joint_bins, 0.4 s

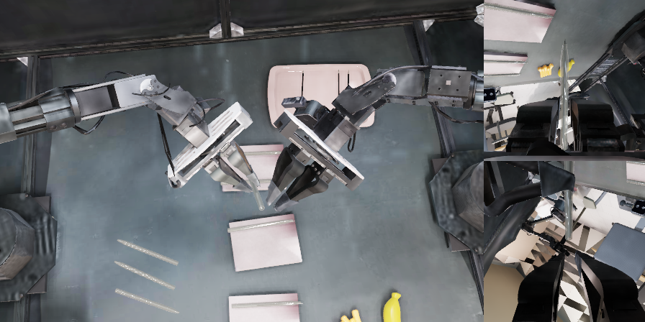R joints -19 -12 28 70 53 48, -22 -42 271, -54 72 -44, -46 -69 -56, 9. L joints 22 5 15 -57 54 -62, 24 -10 210, -51 -61 -60, 49 -78 38, 7. Camera -184 14 937, 32 -2 -95, -10 -100 -1

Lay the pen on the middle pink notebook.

121 123 129 126 135 129 38 128 128 128 128 128 128 0
